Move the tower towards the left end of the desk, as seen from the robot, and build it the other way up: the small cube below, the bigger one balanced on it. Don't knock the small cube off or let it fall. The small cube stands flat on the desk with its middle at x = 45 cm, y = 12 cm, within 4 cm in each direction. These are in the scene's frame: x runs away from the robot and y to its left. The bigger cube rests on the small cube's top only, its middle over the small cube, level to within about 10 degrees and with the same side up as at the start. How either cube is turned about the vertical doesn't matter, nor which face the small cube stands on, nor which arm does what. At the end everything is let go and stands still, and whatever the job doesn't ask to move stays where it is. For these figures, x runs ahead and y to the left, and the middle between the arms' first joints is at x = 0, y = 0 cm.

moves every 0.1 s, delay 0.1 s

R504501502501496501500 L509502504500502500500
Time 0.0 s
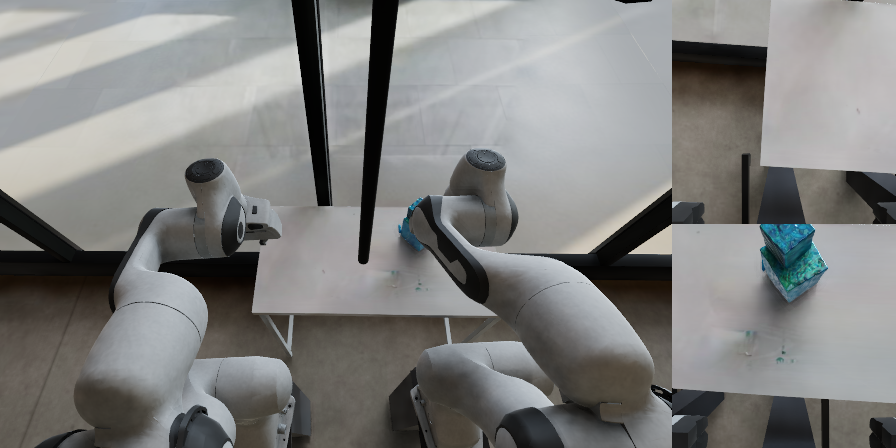C560 R564705360498600499600502504078e570617246 L439703355501600500600499504079e445617240

R507503505502493502500 L519505508500504500500
R515506509505485504494 L538510517500508500500
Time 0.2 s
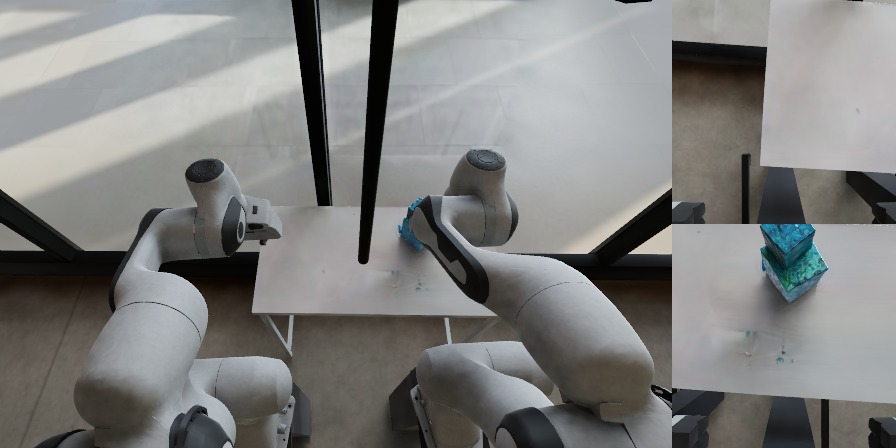C560 R564705360498600499600502506078e570617246 L441703356501600501600499503078e444616240

R522509513506480505494 L554516524500511500500
R527514515507474506494 L568521532499514500500
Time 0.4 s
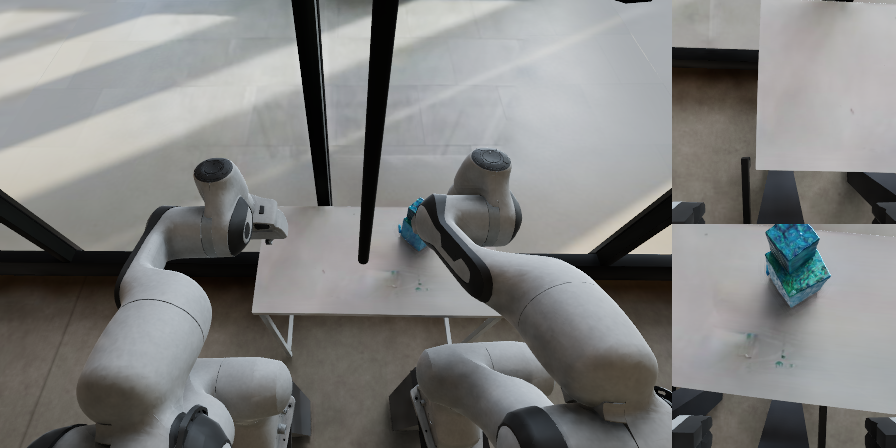C560 R567704362495600503599505514067e571617246 L447704358500600502600500497078e444615243

R530518517508471507500 L576524536498515500500
R530521518508468507494 L579526539497515500500
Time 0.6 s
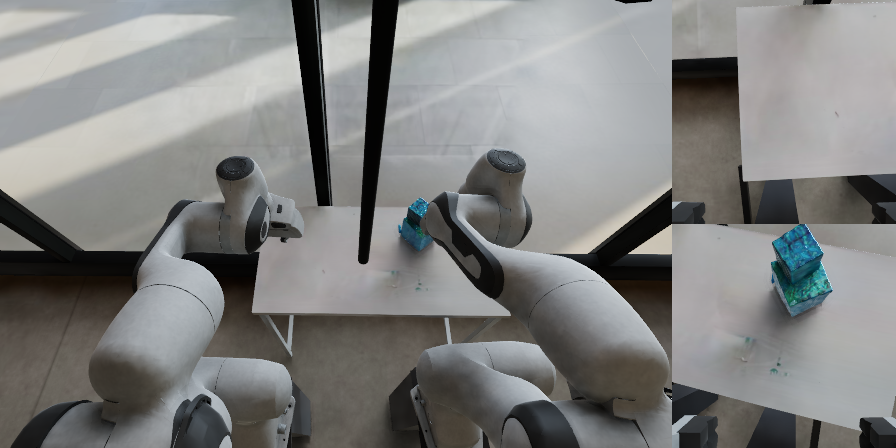C560 R570705364492600505597507524069e573617247 L455706361500600502600500491078e444614247

R529522519508467507494 L580527541497515499500
R529521520509467507500 L580528542497515499500
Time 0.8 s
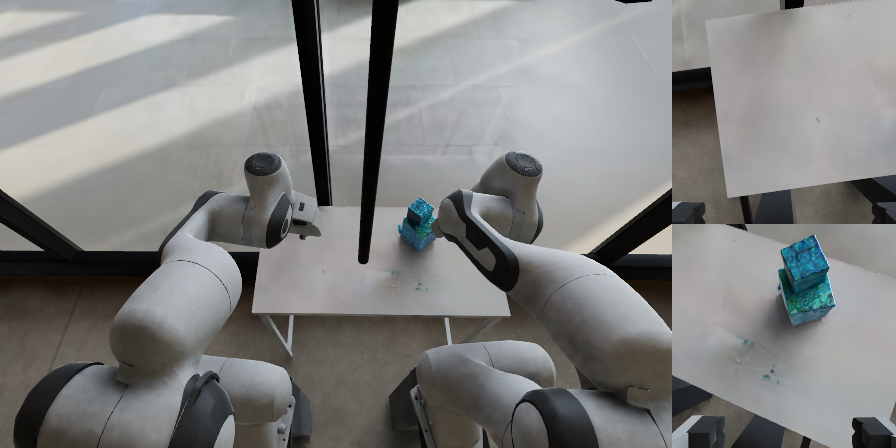C560 R576708367485598509590510543060e576616250 L469709366499600502598501480078e445612258

R529520521509467507500 L580528542497515499500
R529518523509467507494 L581528542497515499500
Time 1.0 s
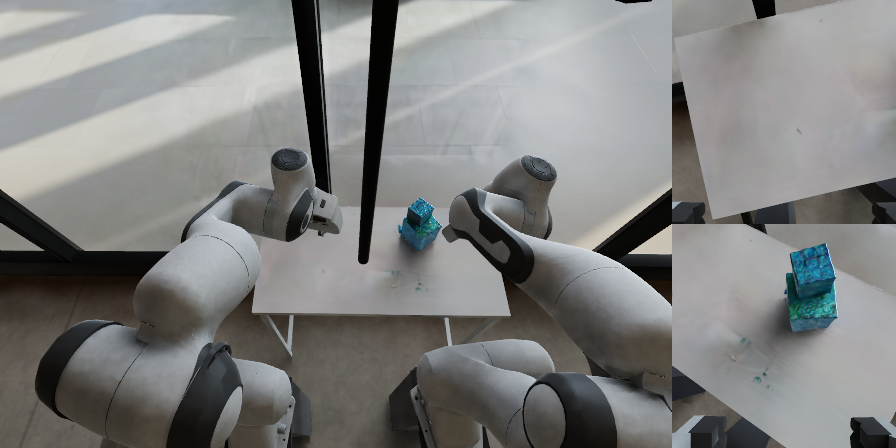C560 R581710369480597511581510558060e580615253 L481712372500600502596501471078e447611268

R529517525509467508494 L581528542498515500500
R529516526509468508491 L580529543498515500500
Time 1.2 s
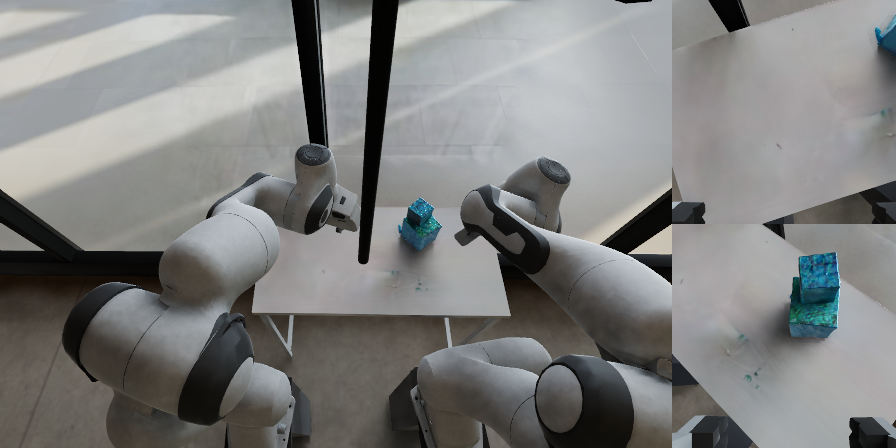C560 R586712371474596512570510571048e583615257 L493715376501600501593499463078e450611278

R530517527509468507500 L579529544499516501500
R530517527509468507495 L580530545499516501500
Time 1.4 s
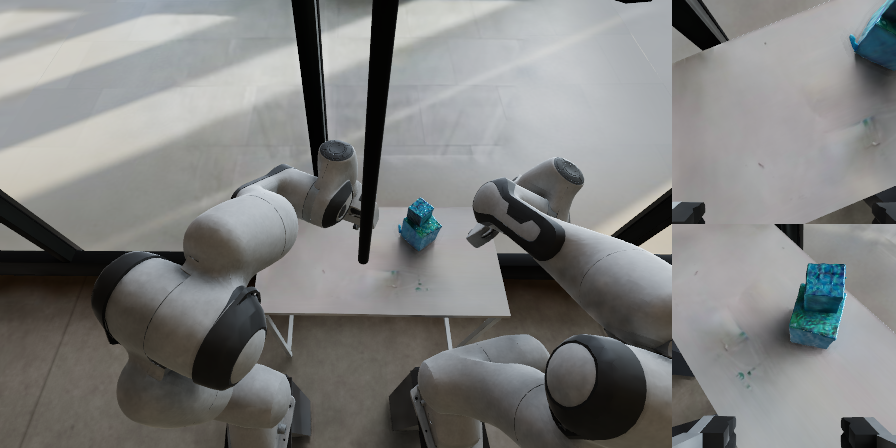C560 R590714374468594513558508581051e586614261 L504718381501600501590499456078e453613288

R531517526508467507495 L580530545499516501500
R529516524507469506500 L581530545499516501500
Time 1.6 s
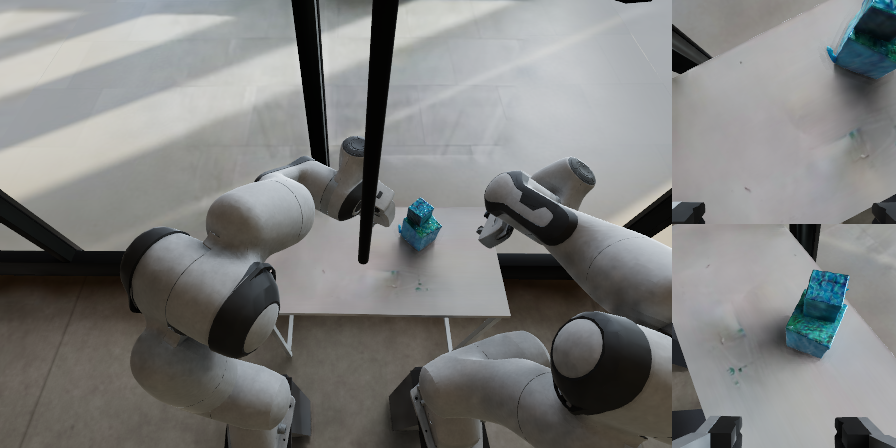C560 R594716377462592513544505590043e588614267 L516721386501600501585500448078e457616297

R528515523506470505500 L581530545499516501500
R523512520504475504496 L581531544498514502500
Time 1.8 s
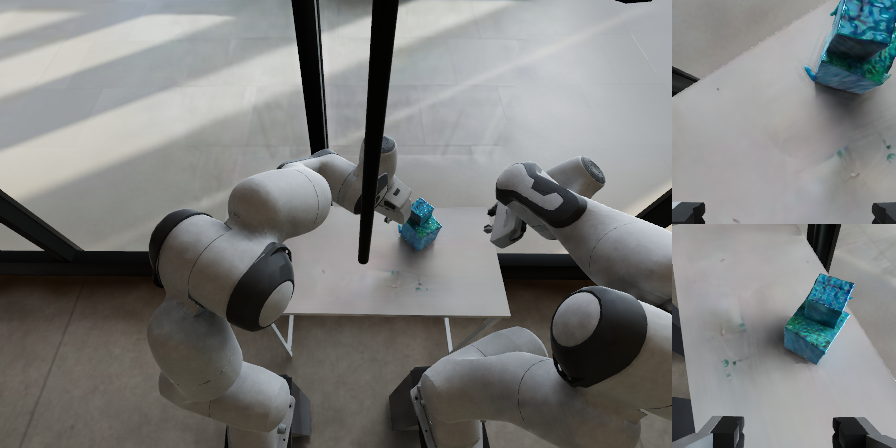C560 R599717379457590512530502595043e589613274 L527724392502600502580500440078e461620306

R518510517503479503500 L580533543498513502500
R511508512501486501500 L577535541498509502500
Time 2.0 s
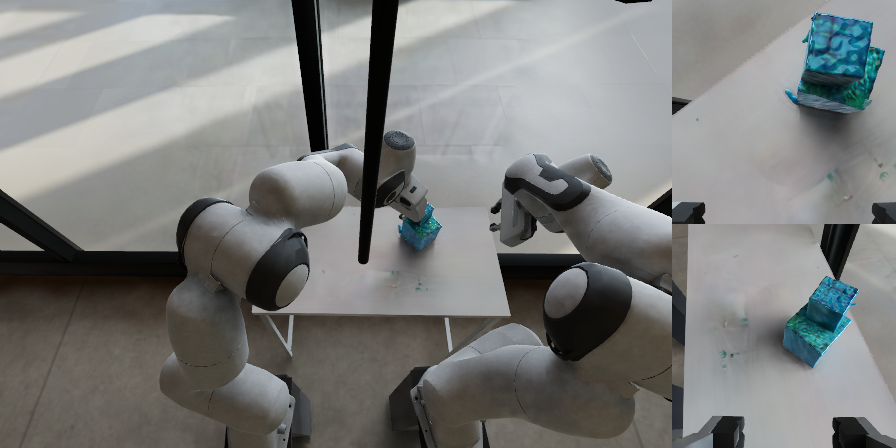C560 R601718381455589510522500598039e588613279 L536727396502600502577500436078e465625313

R506506508499492500505 L573536540498506502500
R502504505498495500500 L559533535498503502500
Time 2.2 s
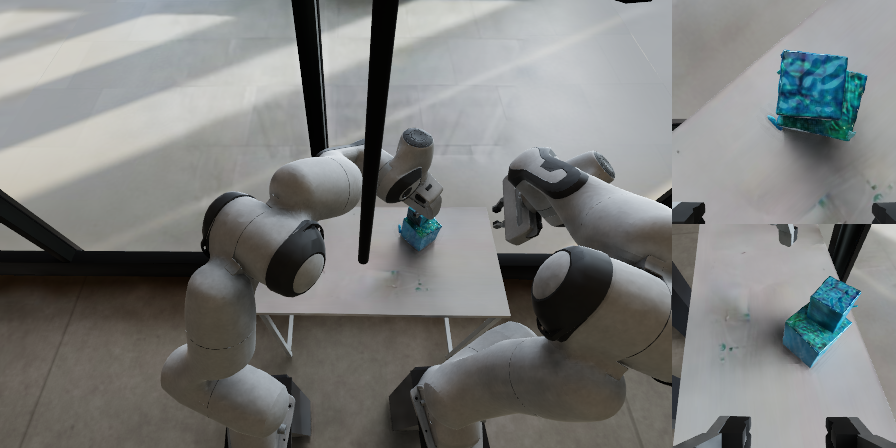C560 R603719383454588509516499599036e586612283 L547731400502600501573499432078e470632320

R500503502498497501500 L546529531
R500502501 L527520523
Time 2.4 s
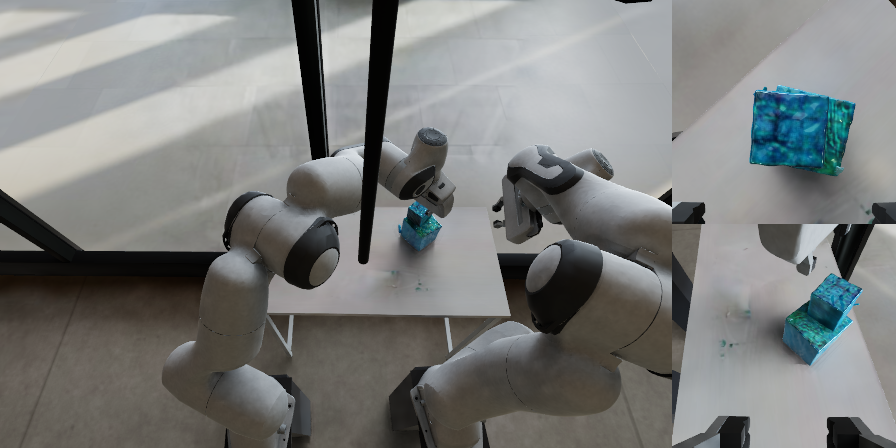C560 R603720383455589507514499599037e585612285 L558736405503600500571498430078e476641326

R500502501 L514513517500499503500
R500502501 L505507511500499503500
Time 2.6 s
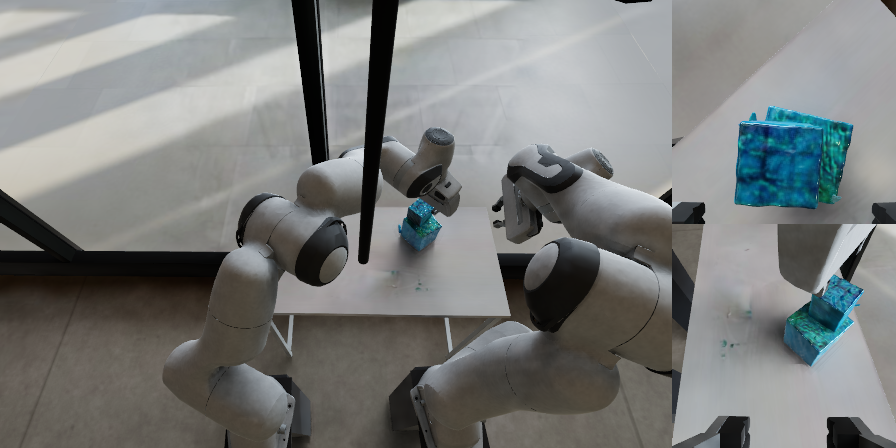C560 R603720383454588507513499599037e585612286 L561738407503600499571498430078e479645328

R500502501 L501503507500499503500
L500502505500499503500
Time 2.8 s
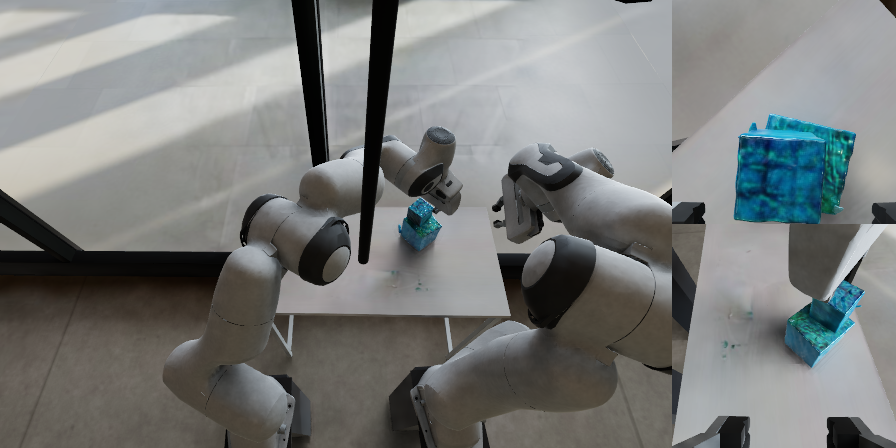C560 R603720384453588506513500599037e584612287 L561738408503600499572498430078e479647329

L500503503500499503500
L500504502
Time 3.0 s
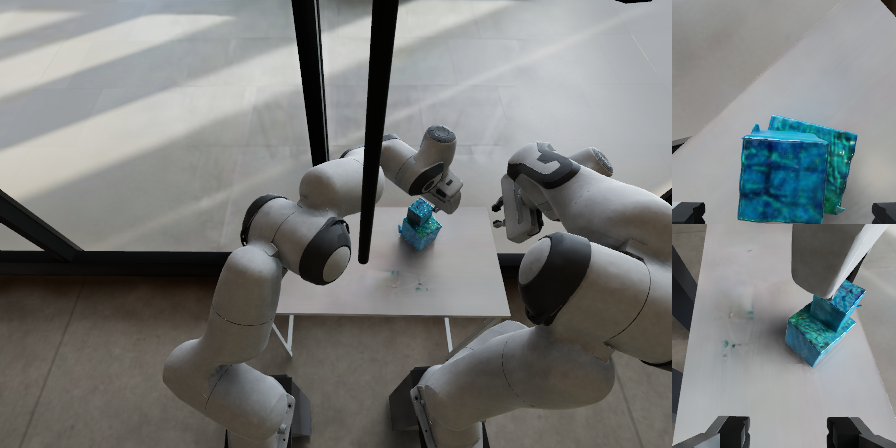C560 R603720384454588505513500599037e584612288 L561738408502600499572499431078e480647329

L501504501
L500503501
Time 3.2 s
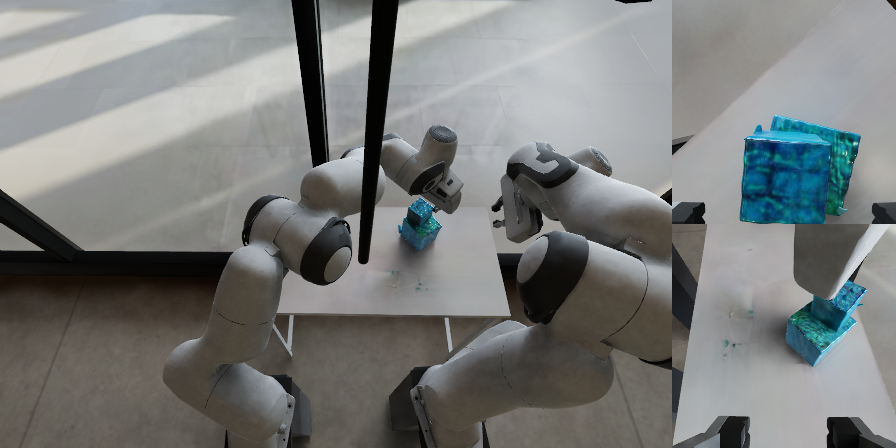C560 R603720384454588505513501599037e584612288 L561739409500600499572499431078e480648330

hold
hold
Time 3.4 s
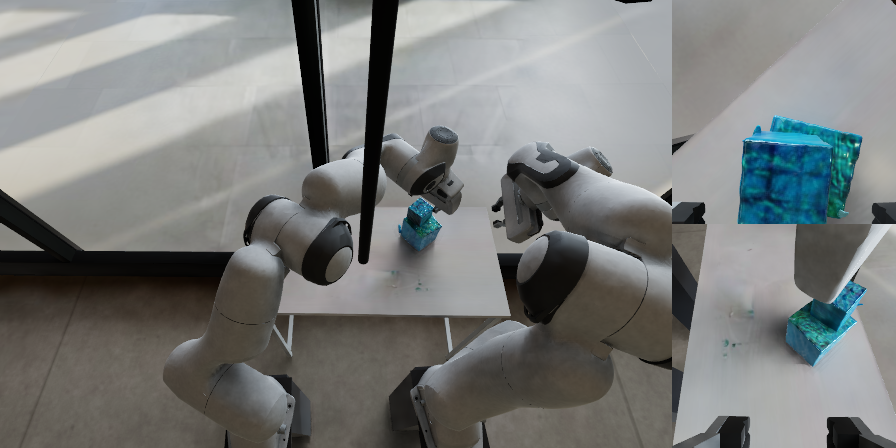C560 R603720384454588505513501599037e584612288 L562739409500600499572500431078e480648330

hold
hold
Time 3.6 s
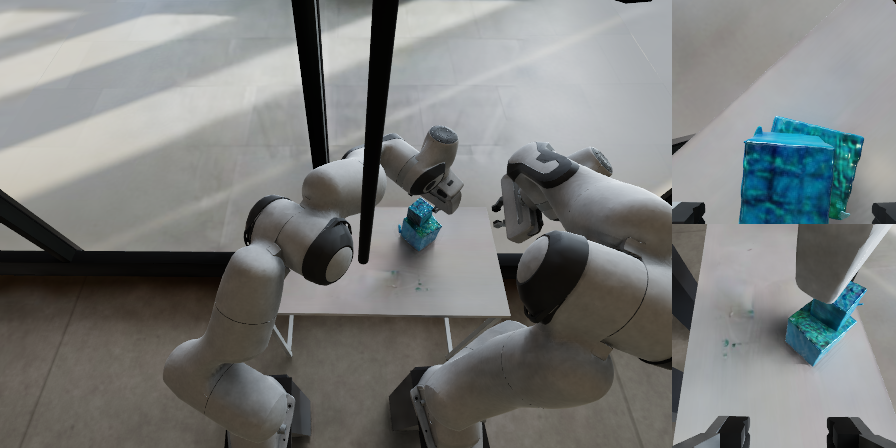C560 R603720384454588505513501599037e584612288 L561739409500600500572500431078e480648330

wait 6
L500507500500503500500
L501514501500505500500
L502525501500506500500
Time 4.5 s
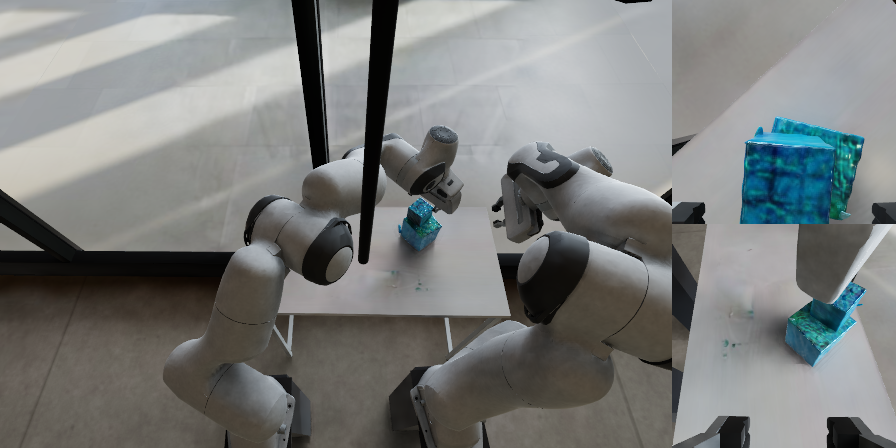C560 R603720384453588506513500599037e584612288 L561740409500600500572500430078e480649330

L503535502500506500500
L504536502500505499500
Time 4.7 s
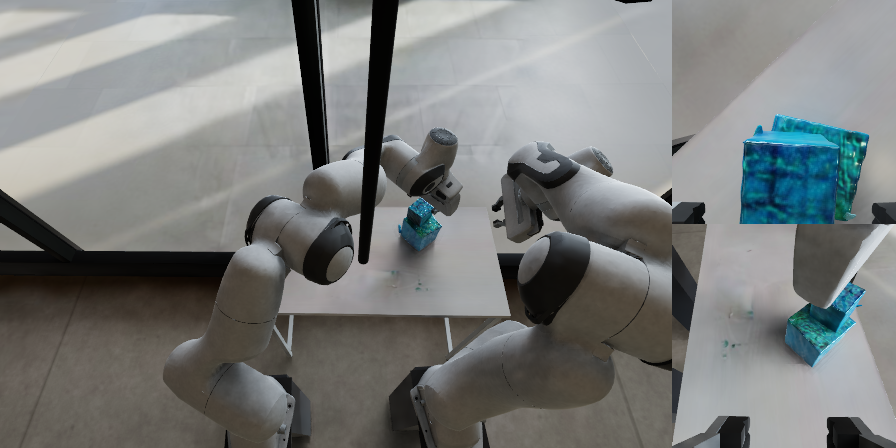C560 R603720384453588506513500599037e584612288 L561744409498600499570500429078e481650331

L505534504501504498500
L505528505502503498500
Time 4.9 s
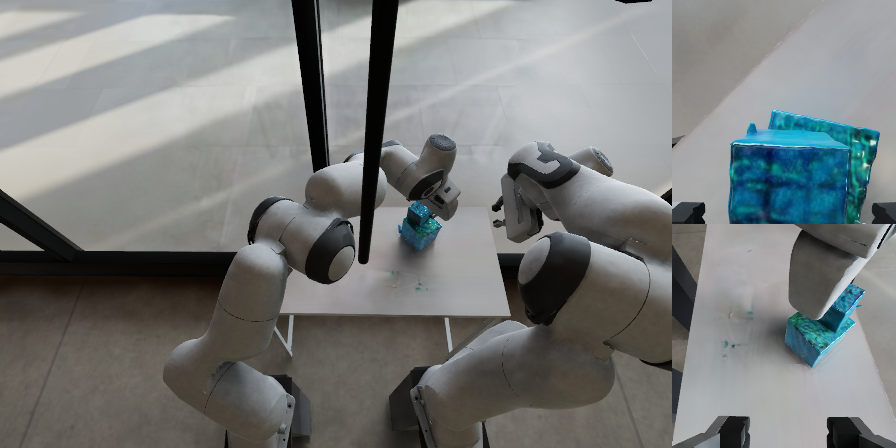C560 R603720384453588506513500599037e584612288 L561749408498600498570500428078e482652332

L505522506502502498500
L505514506502502498500
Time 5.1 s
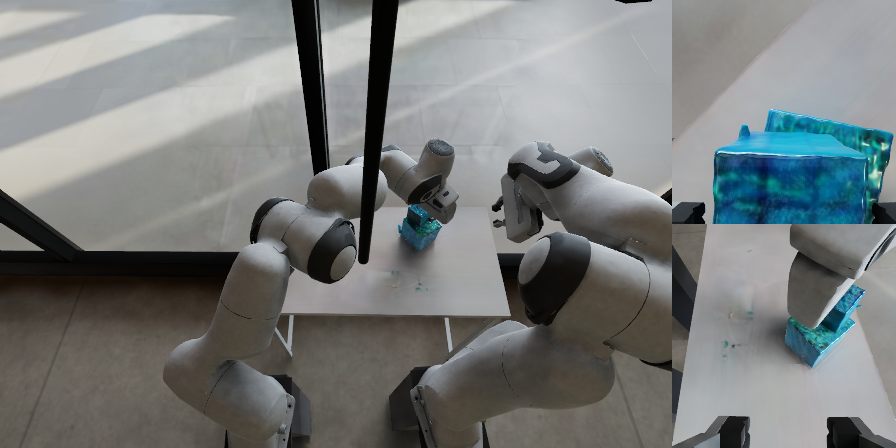C560 R603720384453588506513500599037e584612288 L561752408498600498569500428078e482654333

L506508506502502497500
L506504506502502497500
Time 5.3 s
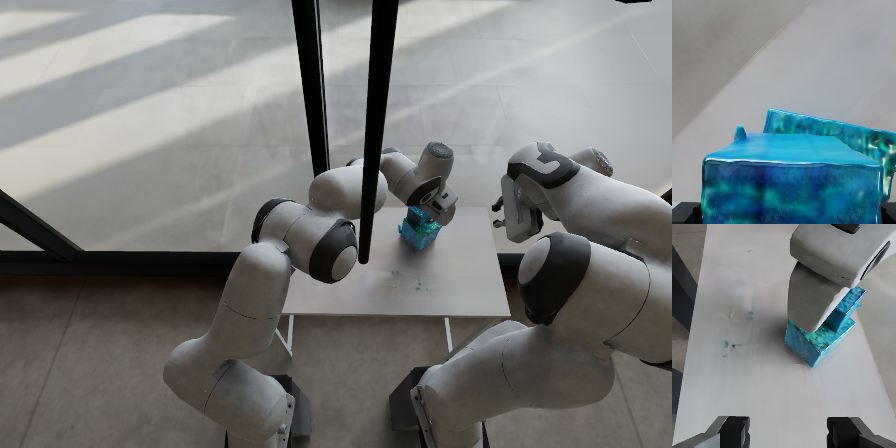C560 R603720384453588506513500599037e584612288 L561754408498600498569500428078e482655333

L505503506502502497500
L505503506502502498500
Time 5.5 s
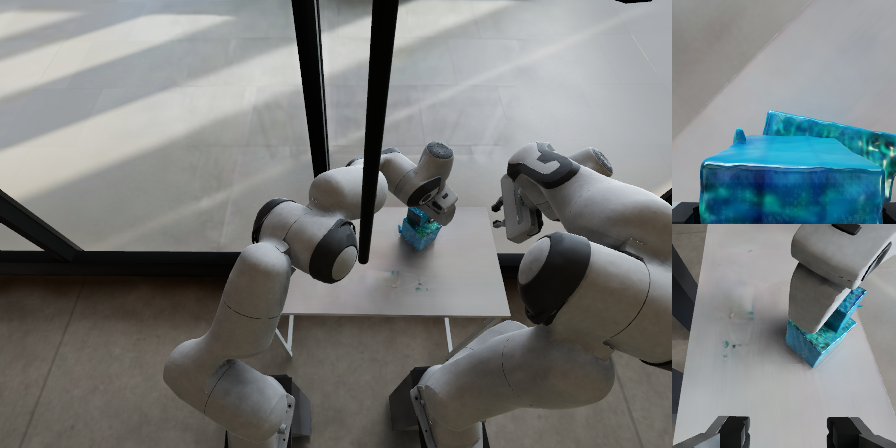C560 R603720384453588506513500599037e584612288 L561753408498600498569500428078e482655333

L505503505502502498500
L504504504
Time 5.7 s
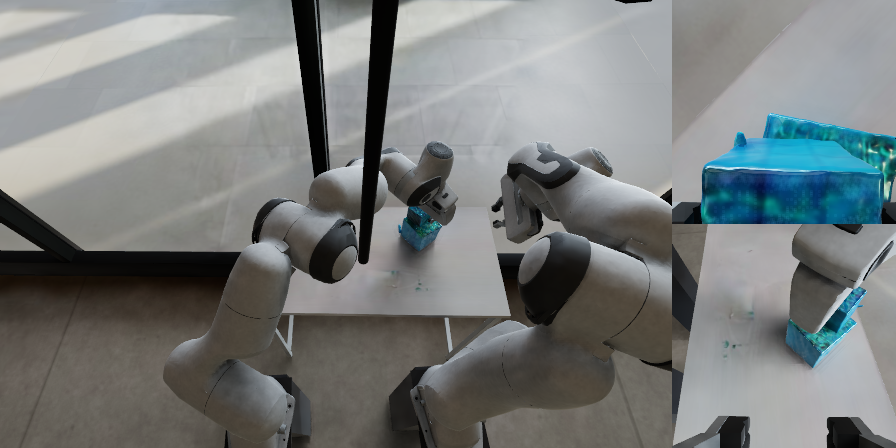C560 R603720384453588506513500599037e584612288 L561753409499600499569500428078e482655333

L503503503
L501502502
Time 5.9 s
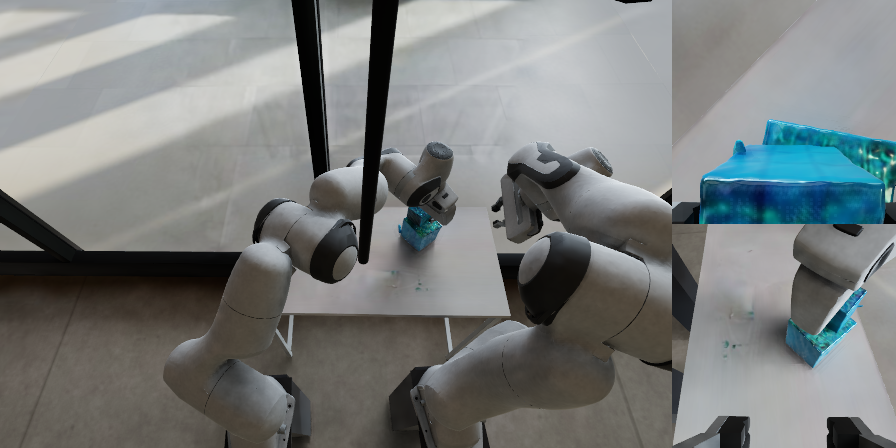C560 R603720384453588506513500599037e584612288 L562754409500600500568500427078e483655333

hold
hold
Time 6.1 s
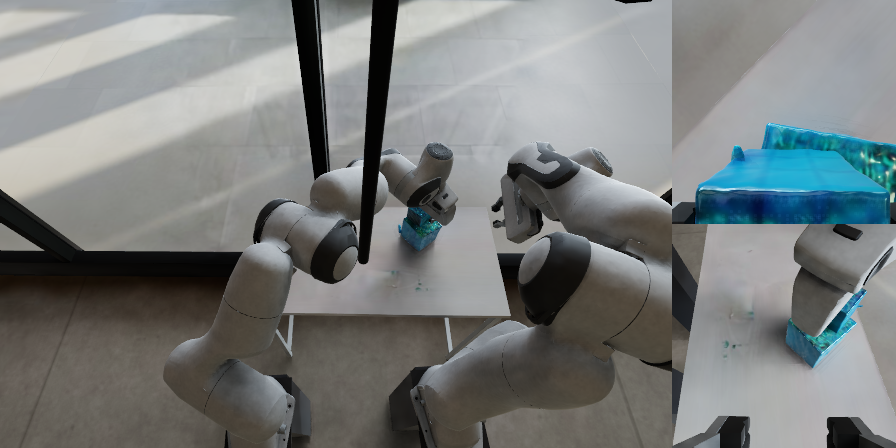C560 R603720384453588506513500599037e584612288 L562755410500600500568500427078e483656333

hold
hold
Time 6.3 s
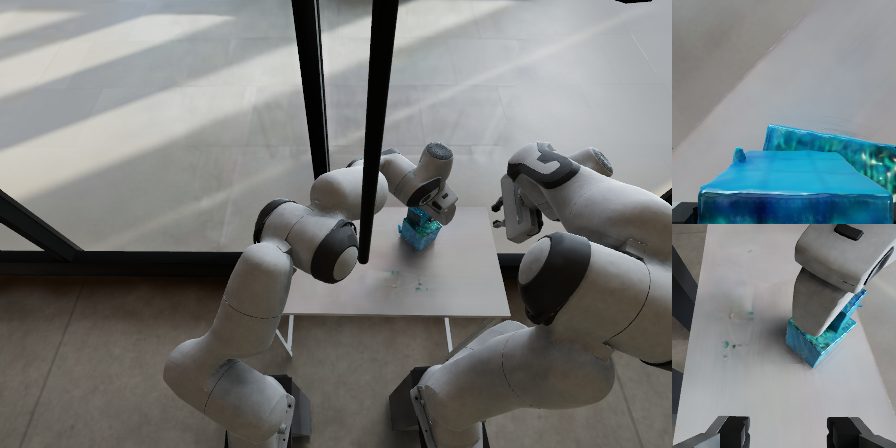C560 R603720384453588506513500599037e584612288 L562754410500600500568500427078e483656333

L500500499500500500495
L500500499500500500495
L500500499500500500491
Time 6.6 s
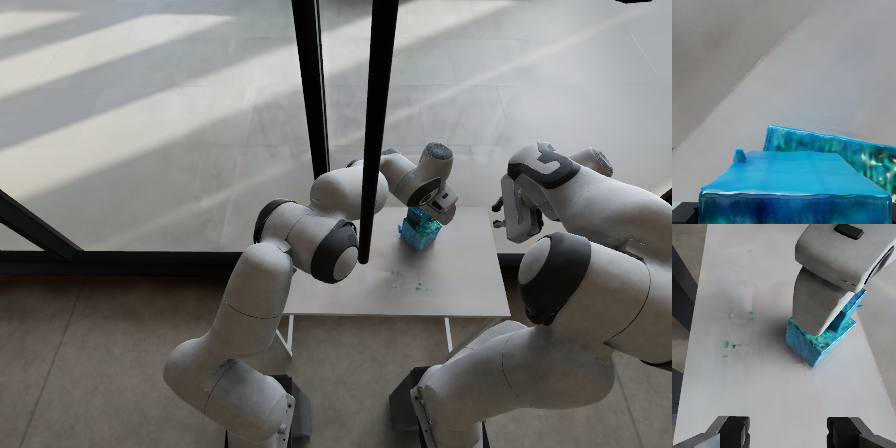C560 R603720384453588506513500599037e584612288 L562754410500600500568500427069e483656333

L499500499500500500491
L499500500500500500495
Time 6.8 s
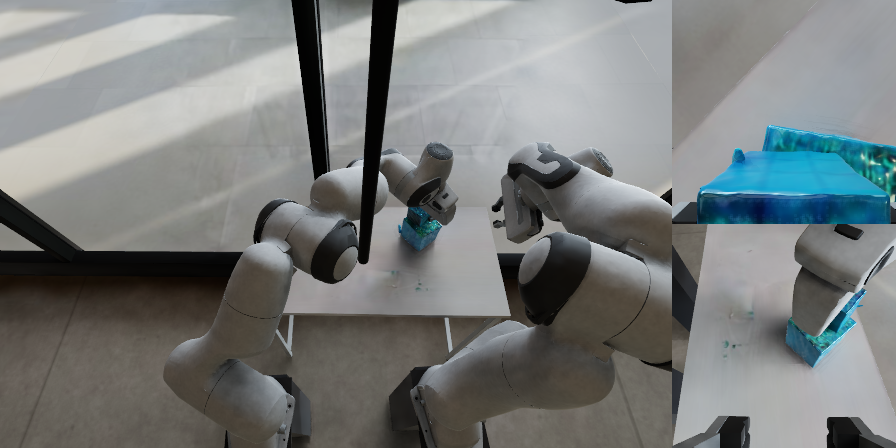C560 R603720384453588506513500599037e584612288 L562754410500600500568500427061e483656333

L499500500500500500491
L499500499500500500491
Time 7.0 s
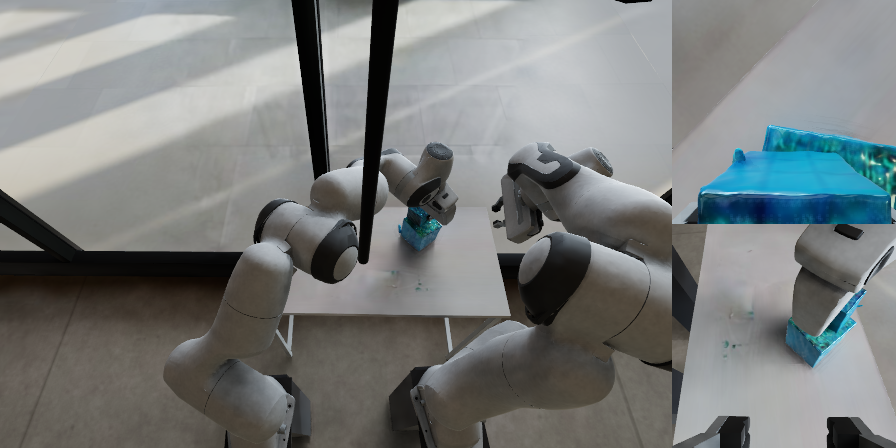C560 R603720384453588506513500599037e584612288 L562754410500600500568500427059e483656333

L499500499500500500495
L500500499500500500491
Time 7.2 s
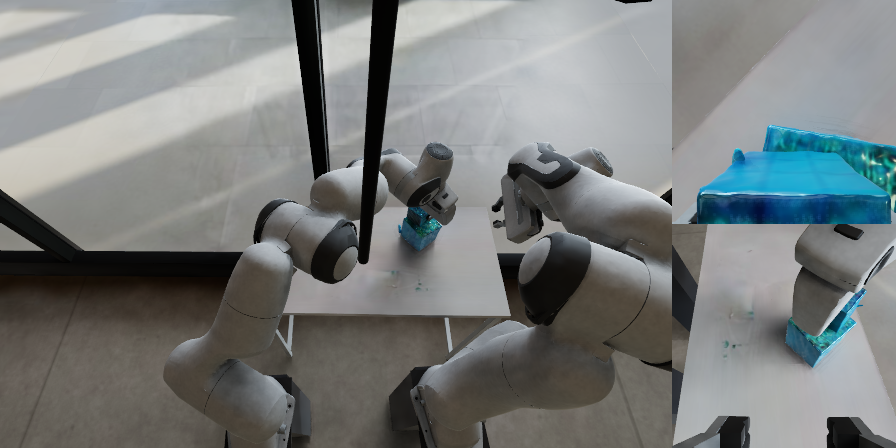C560 R603720384453588506513500599037e584612288 L562754410500600500568500427056e483656333

L500500499500500500495
L500500499500500500495
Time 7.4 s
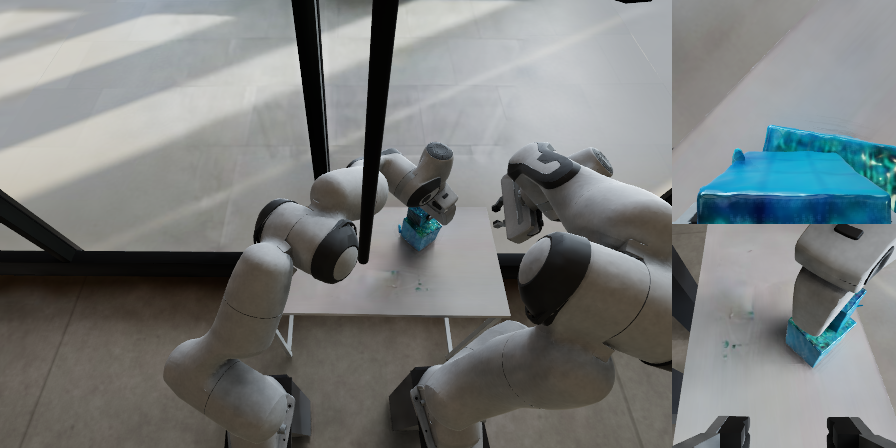C560 R603720384453588506513500599037e584612288 L562754410500600500568500427056e483656333

L498488499500500500495
L497477499500500500506
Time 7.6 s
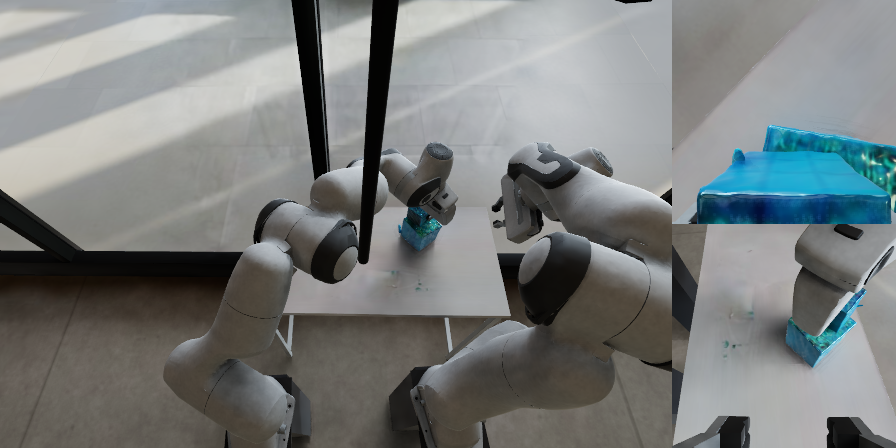C560 R603720384453588506513500599037e584612288 L562754410500600500568500427056e483656333

L479467494500498500500
L461459489499496500500
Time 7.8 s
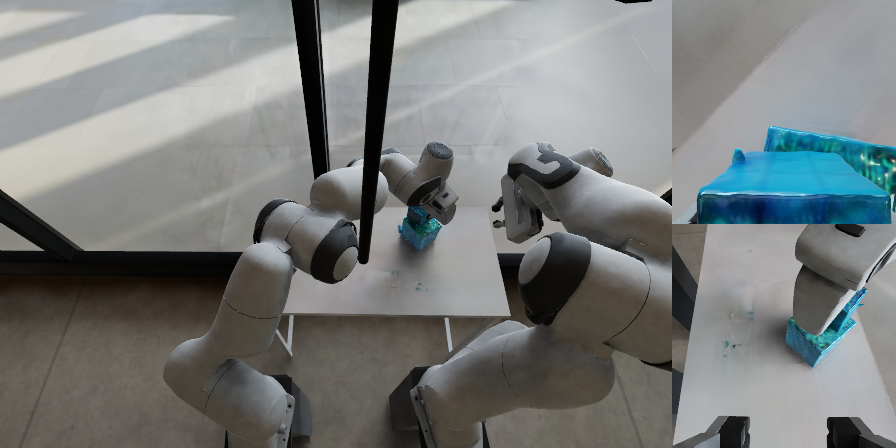C560 R603720384453588506513500599037e584612288 L562752410500600501568501427056e482654333

L435471481498492500500
L416486474498490500500
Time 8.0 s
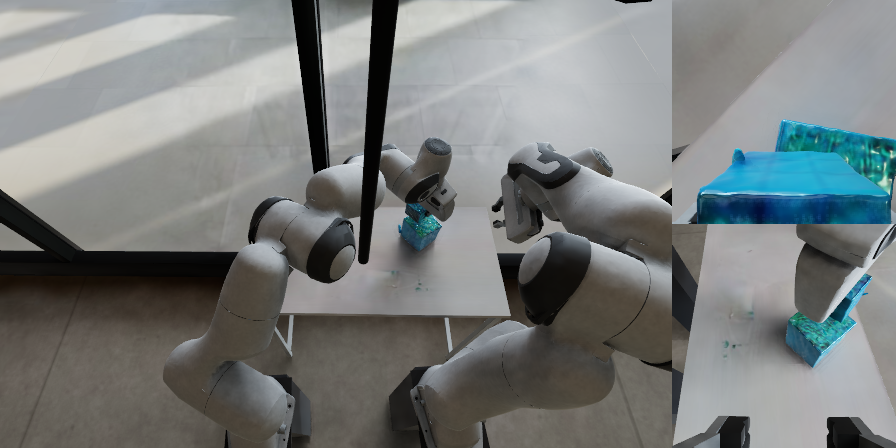C560 R603720384453588506513500599037e584612288 L558749411500600502569501427056e480651332

L405501467498488499500
L401510462498487499500
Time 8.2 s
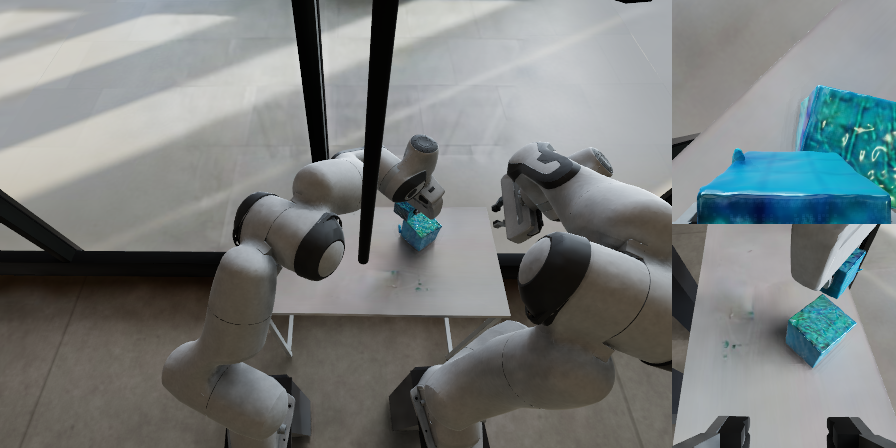C560 R603720384453588506513500599037e584612288 L544748409499600502572502431056e473643329

L401511459498486499500
L403509459498486499500
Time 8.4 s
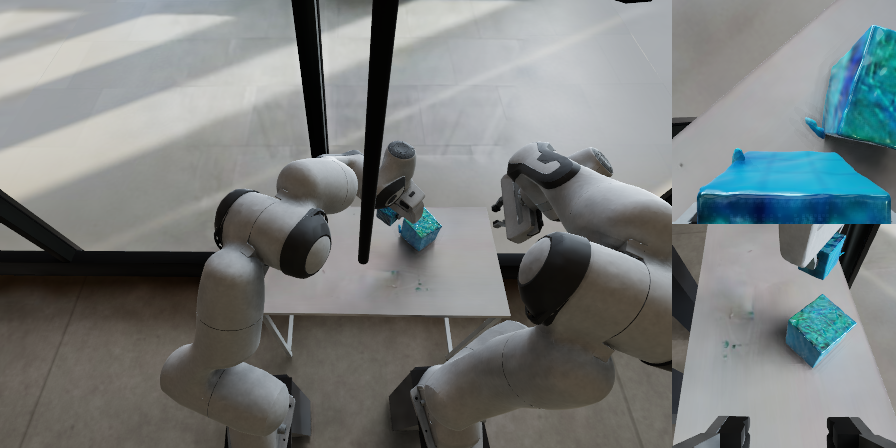C560 R603720384453588506513500599037e584612288 L533751407499600501575501434056e469638328

L405507460499486499500
L406506461499487499500
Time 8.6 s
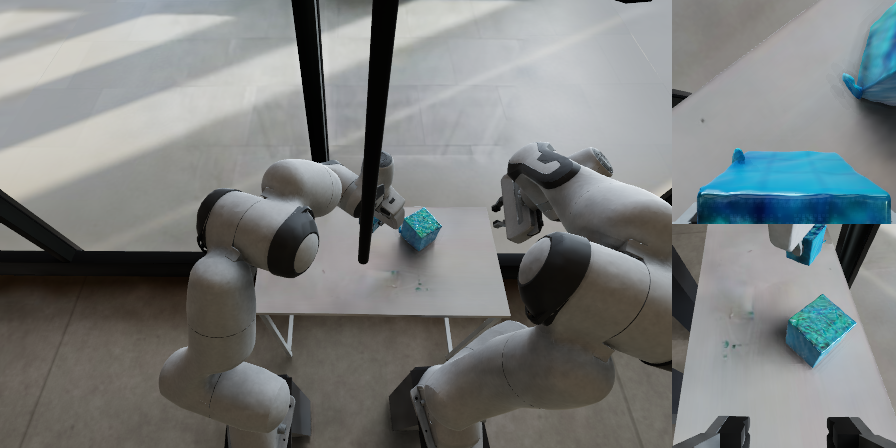C560 R603720384453588506513500599037e584612288 L519754403499600500580501439056e464634325

L407506462499487499500
L408506464499487499500
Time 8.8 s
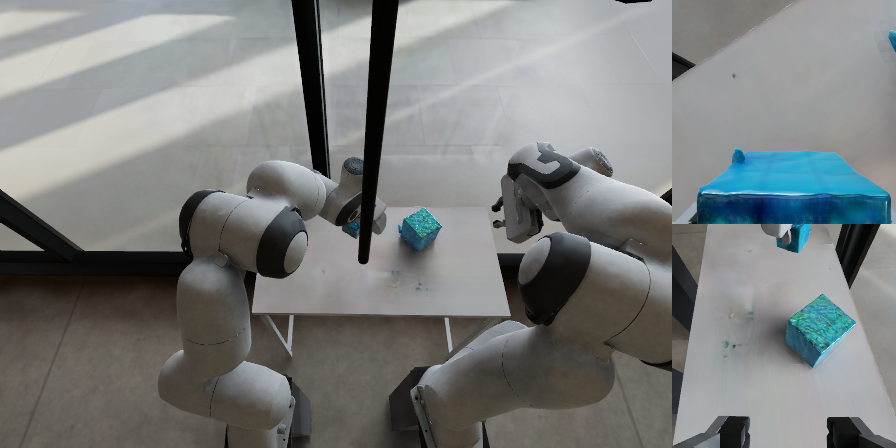C560 R603720384453588506513500599037e584612288 L502757398499600500584501446056e458629322

L413511466500488498500
L418515468500489498500
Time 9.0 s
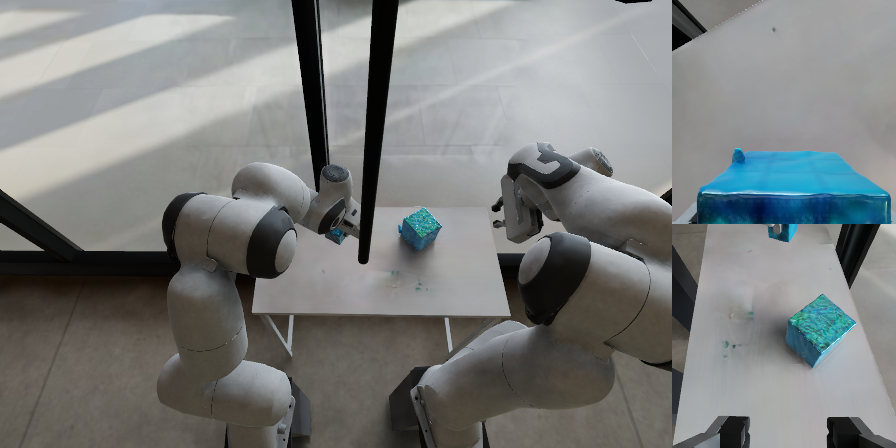C560 R603720384453588506513500599037e584612288 L491759395499600500586501449056e455628320

L436526473500491498500
L452535478500493499500
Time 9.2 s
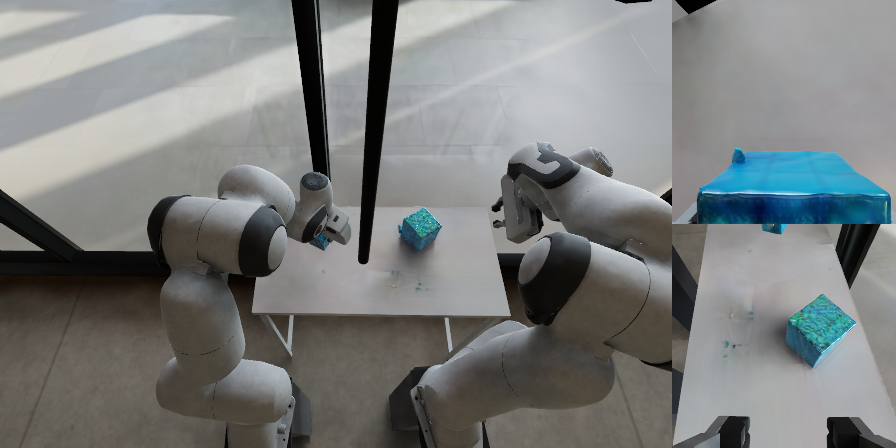C560 R603720384453588506513500599037e584612288 L476764391499600500589501455056e451626320

L473535485500496499500
L487534491
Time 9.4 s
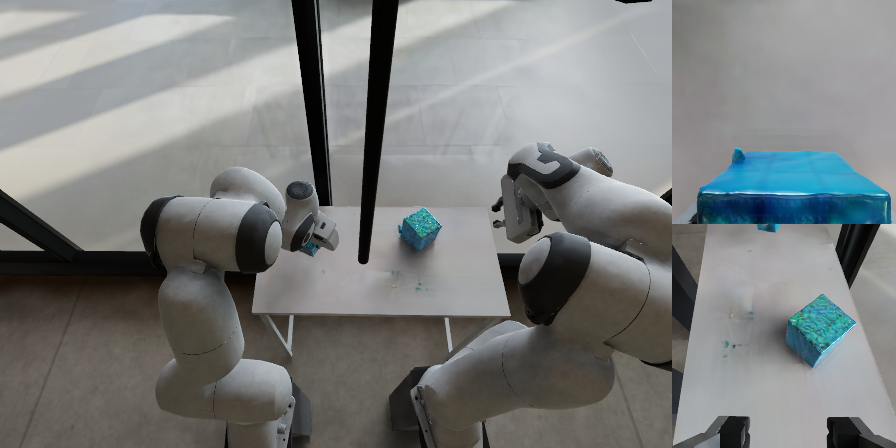C560 R603720384453588506513500599037e584612288 L470769388499600500591501458056e450628322

L496528496
L499523500
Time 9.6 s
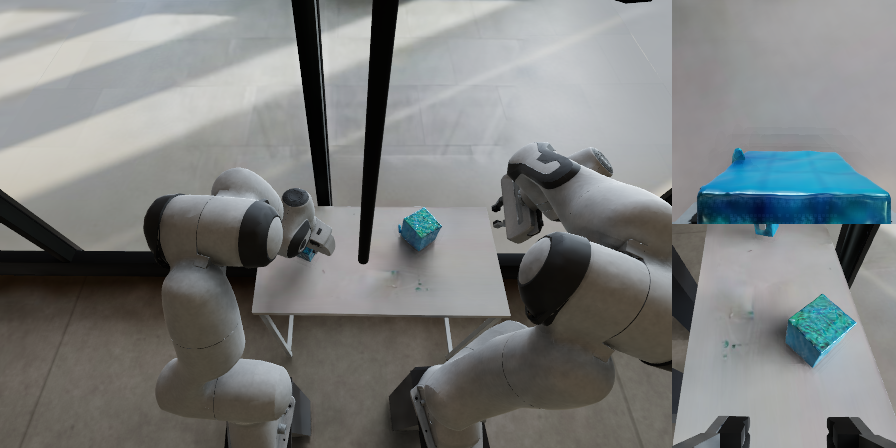C560 R603720384453588506513500599037e584612288 L469773386500600500591500458056e449630324

L500514502
L500508504
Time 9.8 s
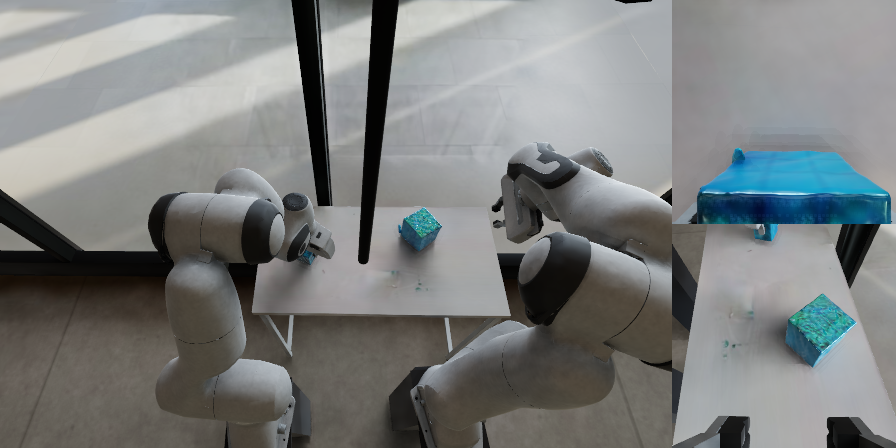C560 R603720384453588506513500599037e584612288 L469776385500600500590500457056e450631326

L500503505
L500501505
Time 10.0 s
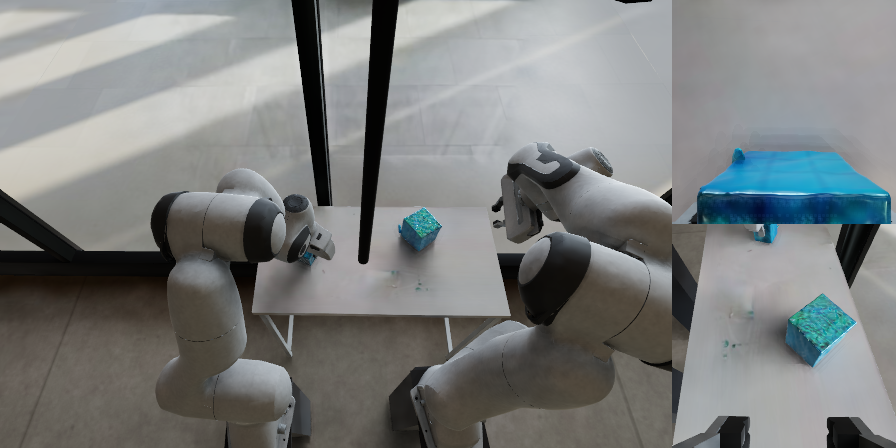C560 R603720384453588506513500599037e584612288 L469777386500600500590500457056e450632326

L499501504
L499501504
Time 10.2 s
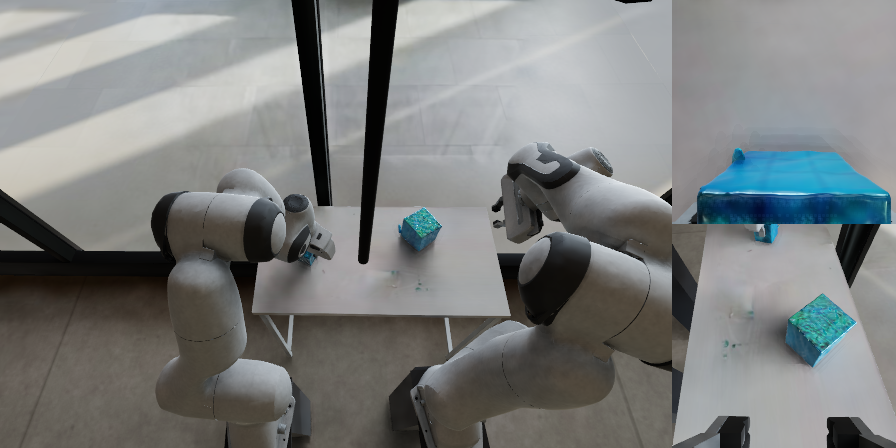C560 R603720384453588506513500599037e584612288 L469776386500600500590500457056e450632327

L499501503
L500502502
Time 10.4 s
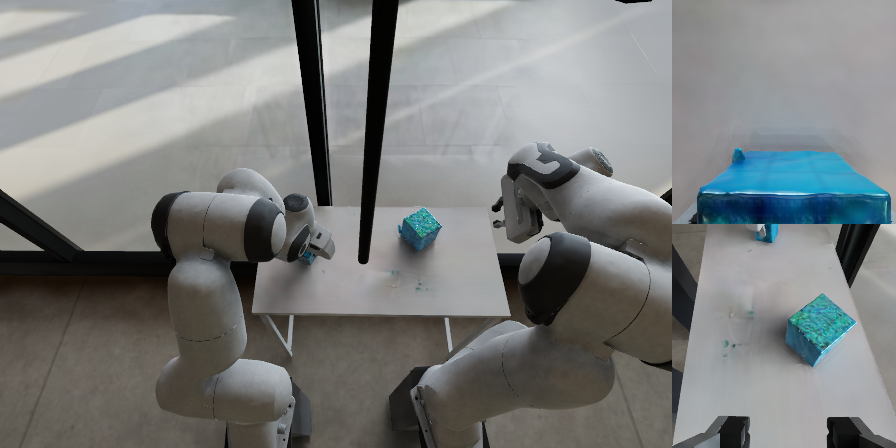C560 R603720384453588506513500599037e584612288 L469776386500600500590500457056e450632327

hold
hold
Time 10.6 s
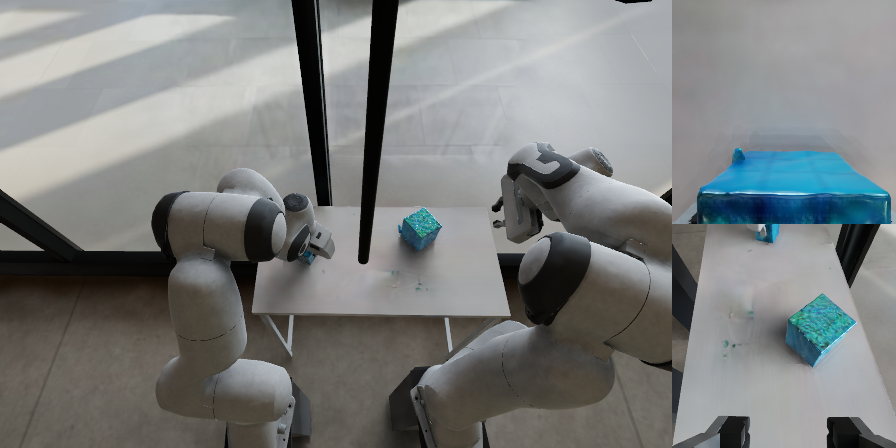C560 R603720384453588506513500599037e584612288 L469777387500600500590500457056e450632327

hold
hold
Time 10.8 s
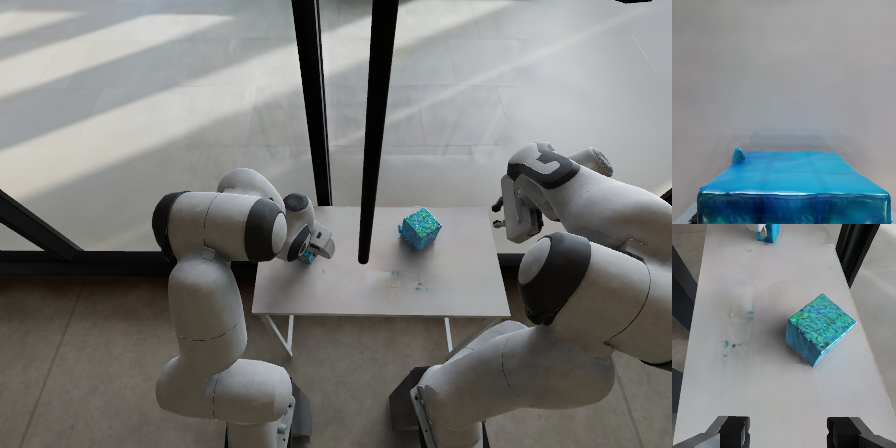C560 R603720384453588506513500599037e584612288 L469777387500600500591500458056e450632327

L500501499499500500522
L500501499499500500522
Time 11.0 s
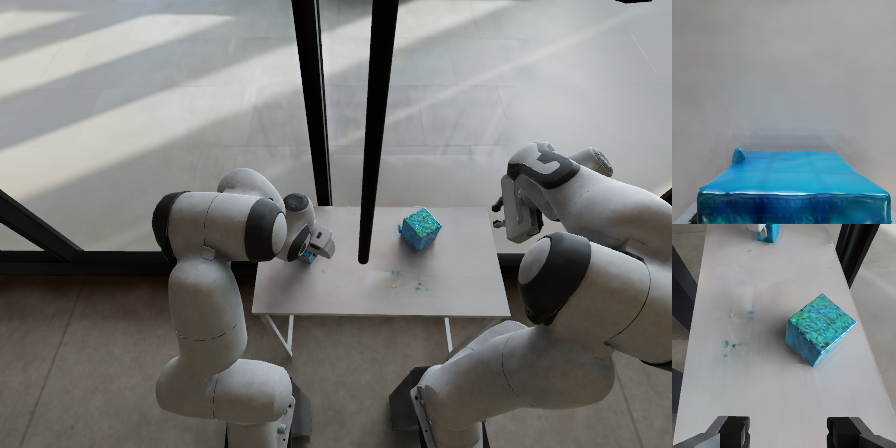C560 R603720384453588506513500599037e584612288 L469777387500600500591500458062e450632327

L500500499499500500515
hold
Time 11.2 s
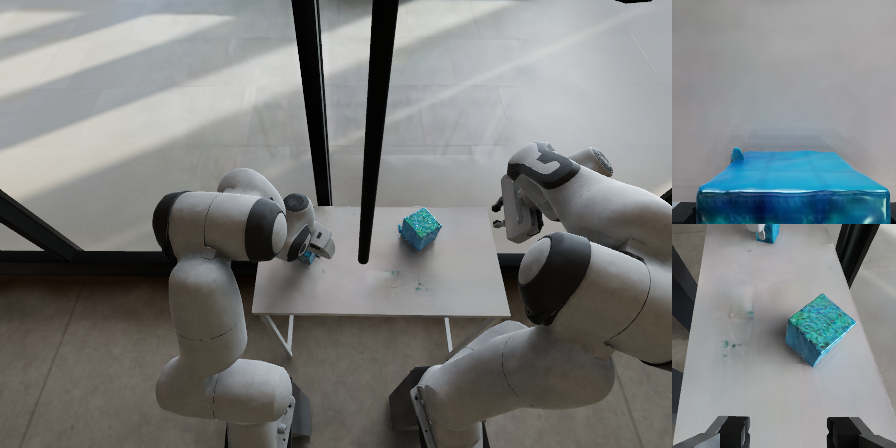C560 R603720384453588506513500599037e584612288 L469777387500600500591500458079e450633327

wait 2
R498502502 L500488499
R497505503 L500478499
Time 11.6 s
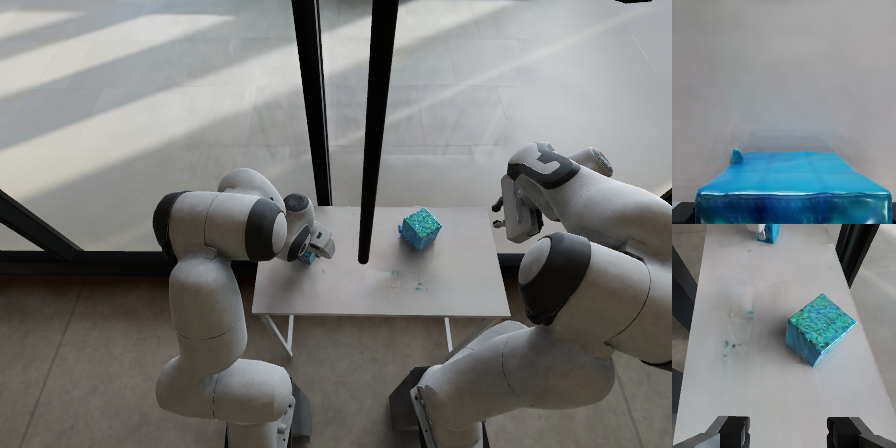C560 R603720384453588506513500599037e584612288 L469777387500600500591500458078e450632327

R494510505 L500461499
R491514508 L499446498
